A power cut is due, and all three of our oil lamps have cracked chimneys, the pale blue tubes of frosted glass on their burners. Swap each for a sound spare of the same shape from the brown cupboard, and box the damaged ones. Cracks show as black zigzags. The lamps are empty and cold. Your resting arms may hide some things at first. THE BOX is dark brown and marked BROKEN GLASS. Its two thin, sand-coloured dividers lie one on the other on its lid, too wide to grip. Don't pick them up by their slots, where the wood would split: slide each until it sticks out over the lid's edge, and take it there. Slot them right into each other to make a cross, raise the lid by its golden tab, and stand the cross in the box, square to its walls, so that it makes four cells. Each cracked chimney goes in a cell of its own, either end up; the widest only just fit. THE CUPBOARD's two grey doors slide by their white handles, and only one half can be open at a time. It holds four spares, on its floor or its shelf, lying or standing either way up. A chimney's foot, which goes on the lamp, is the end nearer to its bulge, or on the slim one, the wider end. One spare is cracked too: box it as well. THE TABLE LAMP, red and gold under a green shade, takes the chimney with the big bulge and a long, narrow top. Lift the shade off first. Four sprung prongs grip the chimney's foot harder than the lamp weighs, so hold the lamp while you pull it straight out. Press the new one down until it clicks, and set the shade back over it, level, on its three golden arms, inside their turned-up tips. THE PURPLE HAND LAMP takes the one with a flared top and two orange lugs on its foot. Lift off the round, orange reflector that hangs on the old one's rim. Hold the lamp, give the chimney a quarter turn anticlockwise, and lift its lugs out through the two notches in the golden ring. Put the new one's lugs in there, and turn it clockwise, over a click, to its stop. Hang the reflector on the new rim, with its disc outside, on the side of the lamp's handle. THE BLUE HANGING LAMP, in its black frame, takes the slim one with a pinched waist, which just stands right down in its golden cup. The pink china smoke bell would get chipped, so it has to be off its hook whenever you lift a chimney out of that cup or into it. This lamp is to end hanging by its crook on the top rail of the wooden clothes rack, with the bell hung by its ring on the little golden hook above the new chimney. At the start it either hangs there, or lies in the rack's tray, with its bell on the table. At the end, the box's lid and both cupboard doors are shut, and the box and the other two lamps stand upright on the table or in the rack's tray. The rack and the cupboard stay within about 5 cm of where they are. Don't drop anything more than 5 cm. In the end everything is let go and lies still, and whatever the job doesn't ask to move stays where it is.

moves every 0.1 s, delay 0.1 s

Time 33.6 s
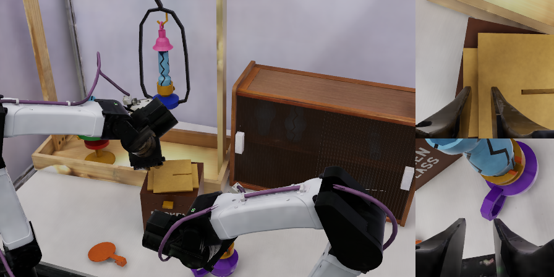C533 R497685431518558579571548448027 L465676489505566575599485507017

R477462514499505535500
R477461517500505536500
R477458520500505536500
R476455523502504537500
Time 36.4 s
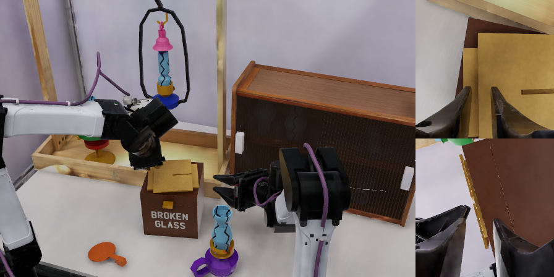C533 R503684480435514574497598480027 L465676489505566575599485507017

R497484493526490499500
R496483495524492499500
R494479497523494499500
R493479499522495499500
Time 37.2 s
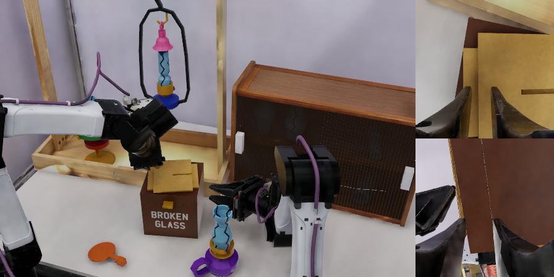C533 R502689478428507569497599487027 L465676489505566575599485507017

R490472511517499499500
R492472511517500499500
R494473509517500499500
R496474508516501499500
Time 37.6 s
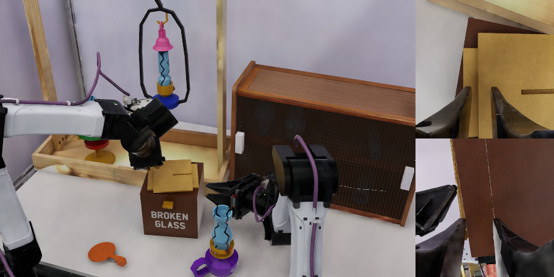C533 R500688479427506568498599488027 L465676489505566575599485507017

R497474508516501499500
R497473508516501499500
R497473508516501499500
R498474507515501499500
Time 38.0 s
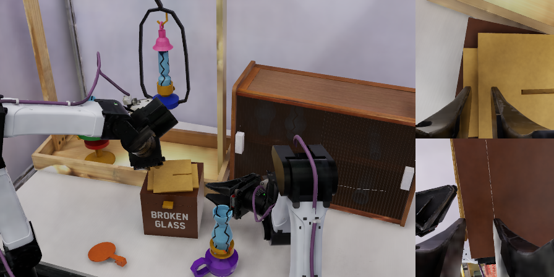C533 R499687480427504568498600492027 L465676489505566575599485507017

R499478504513501499500
R501483502510501500500
R501487500507500500500
R500490500505500500500
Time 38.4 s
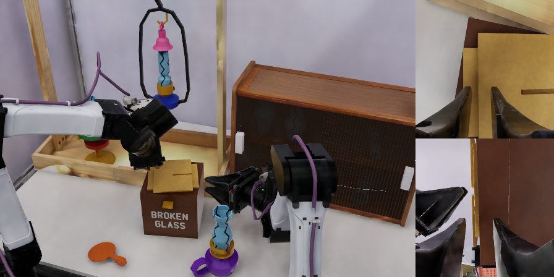C533 R499684481427499569499600501027 L465676489505566575599485507017

R500493500
R500496500
R500496500
R500497500
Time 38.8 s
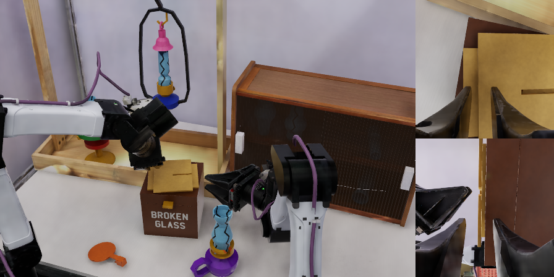C533 R499682481427497569499600503027 L465676489505566575599485506017

hold
hold
hold
R500502499
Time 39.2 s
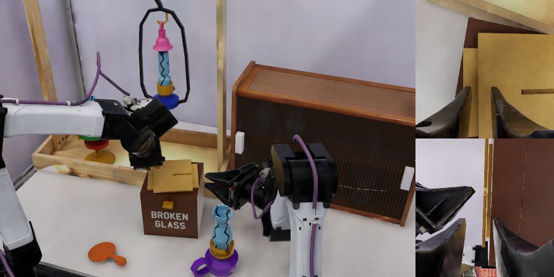C533 R499682481427497569499600503027 L465676489505566575599485506017

R500502500
R500502499
R500502500
R500502500
R500502500
R500502499
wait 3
R499502498499499500500 L500503499
R499504497498499500500 L501506498
R499504497 L501510498
R499503497 L501515497500500501500
R499503497 L500518497
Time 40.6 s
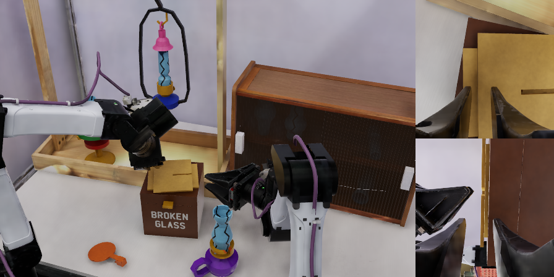C533 R499682481427498569499600502027 L465676490505565575599485506017

R499503497 L500520496
R499502497 L500516498
R499502497 L501512498
R499502497 L505509499
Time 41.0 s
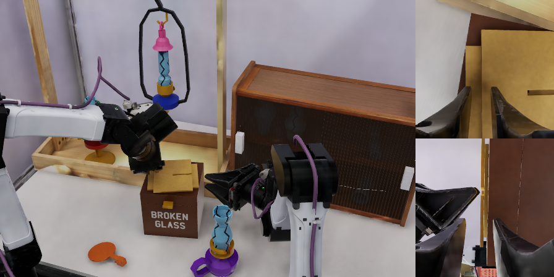C533 R499682481427498569499600502027 L465679489505566575599486507017

R499502497 L508509499
R499502498 L512509499
R499502498 L517509499
R499502498 L521507500500500500500
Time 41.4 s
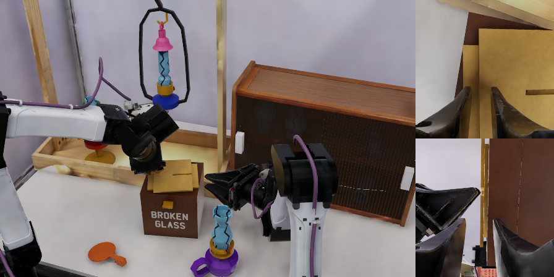C533 R499682481427498569499600502027 L466680489505566575599486506017

R500502498 L523505501500499498500
R500502499 L516505501
L516505500501499497500
L515506499501499497500
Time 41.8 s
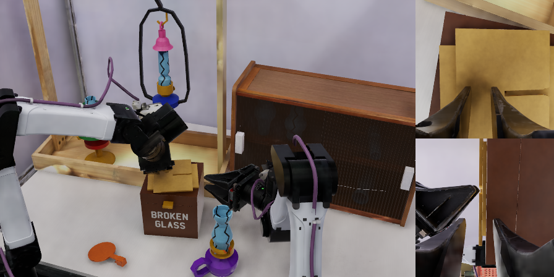C533 R499683481427498569499600501027 L471679490506566575599484506017

L517506499501499496500
L517506500501499497500
L516505501501499496500
L517504501501499496500
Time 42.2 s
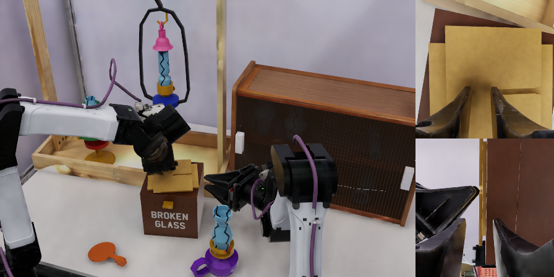C533 R499683481427498569499600501027 L473680489508566575598482506017

L517504501501500496500
L517504500500500496500
L514505500
L512506499
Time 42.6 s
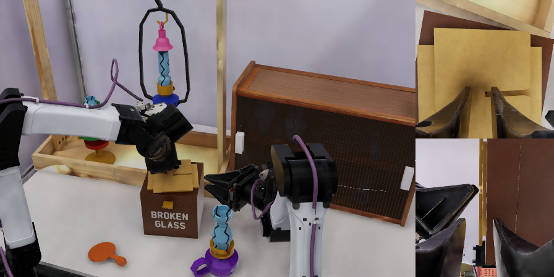C533 R499683481427498569499600501027 L475679490509565576598479506017

L511506498
L510507498
L510507498
L509507498
L508507498
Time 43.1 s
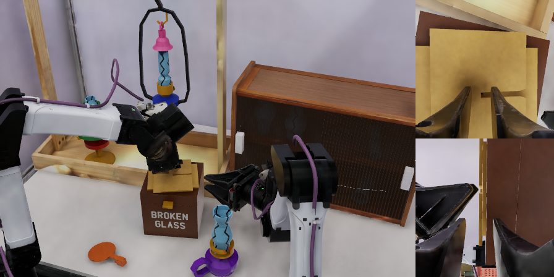C533 R499683481427498569499600501027 L477680490510565576597478506017

L505504498
L503503499
L501503499
L500503499
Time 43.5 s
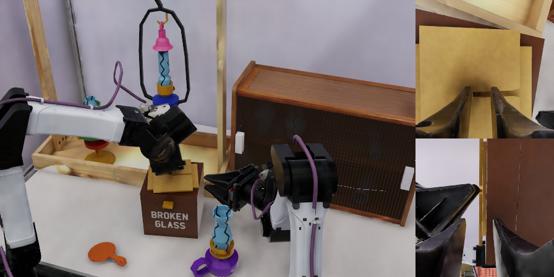C533 R499683481427498569499600501027 L478680490510564576597477506017

L499503499
L499503499
L499503498
L499503499
L499503499
L499503499
L499503499
L499503499
L499503499
L499503499
L499503499
L499502499
L499503499
L499502499
L498498499
L497494499
L490492499500500502500
L483491499500499503500
L475491499500499504500
L468492498499500504500
L470492498500500504500
L468493500501499505500
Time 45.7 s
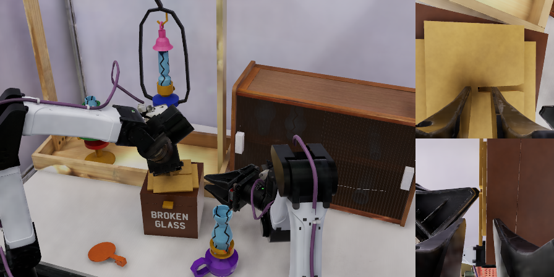C533 R499683481427498569499600501027 L474680488511566574597477506017

L471493501502499506500
L472493501502499505500
L473496502502499505500
L475498502502499505500
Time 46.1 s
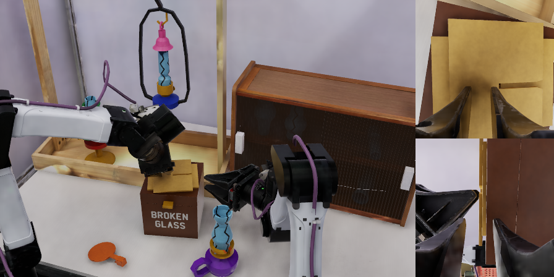C533 R499683481427498569499600501027 L471680488511567574597478506017

L478500503503499505500
L481503503503499505500
L482505503502499506500
L482507503502499507500
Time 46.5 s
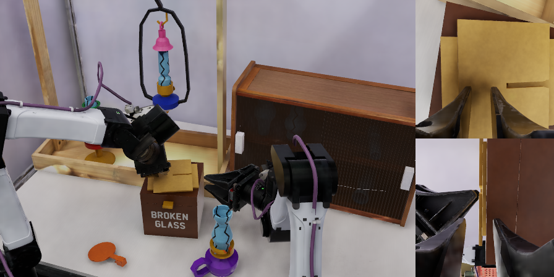C533 R499683481427498569499600501027 L470680488512566574597476506017

L482507503501499508500
L482507503501499508500
L482507503501498508500
L482507503501498508500
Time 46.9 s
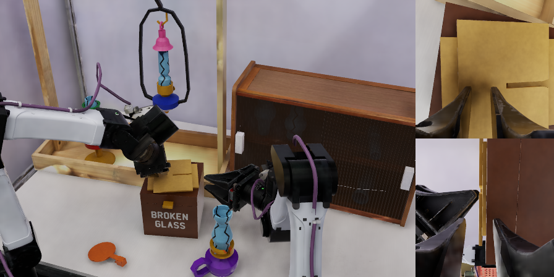C533 R499683481427498569499600501027 L470680488513565575597476505017

L482507503501498508500
L482507503501498508500
L482507503501498508500
L482507503501498508500
L482503503501498508500
L482500503501498508500
L481497503501498508500
L480494504501498509500
L477494505501497510500
L475494506502497511500
L474495506502497511500
L474495507503497511500
L472495508503497511500
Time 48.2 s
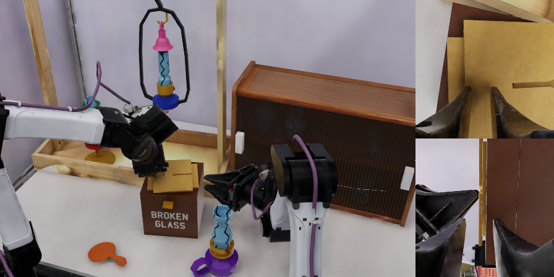C533 R499683481427498569499600501027 L468680488511566574598478505016

L471495508503496511500
L472495507503496511500
L476494506503497510500
L482492506504497507500
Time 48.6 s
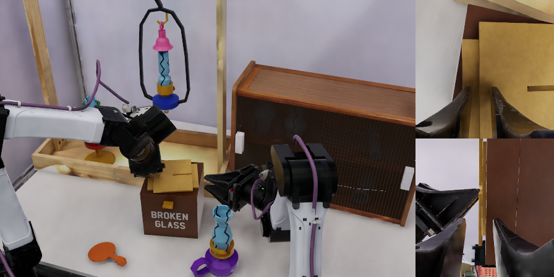C533 R499683481427498569499600501027 L465681488507568573598483506016

L482492506504497507500
L482492506504497507500
L484491506504498506500
L488491505504498504500
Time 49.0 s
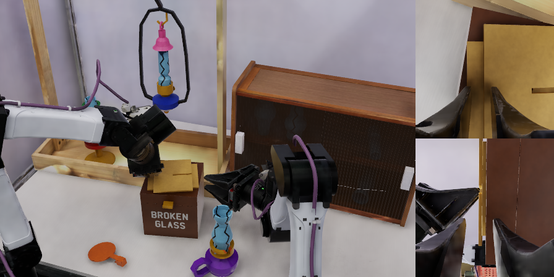C533 R499683481427498569499600501027 L463681489503567574599487507016

L493492504503499502500
L500492503503499498500
L505492502502500496500
L507493502502500495500
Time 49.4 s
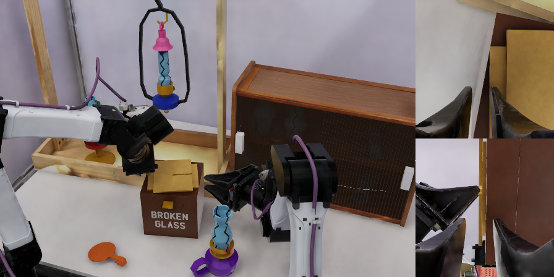C533 R499683481427498569499600501027 L459680489499566575599492508016

L507495502502500495500
L507497502501500496500
L507498502501500497500
L505499501
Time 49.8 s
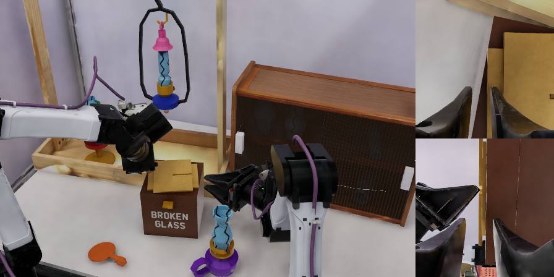C533 R499683481427498568499600501027 L460679490500565576599491508016

L504499501
L503500500
L502500500
hold
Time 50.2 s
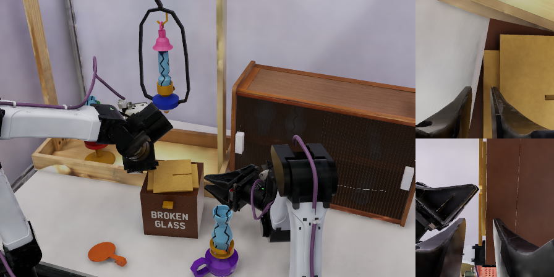C533 R499683481427498569499600501027 L460679490501565576599489508016

hold
L504502499499500498500
L506504498
L508505497499501497500
L510507497498501496500
L508508497498501497500
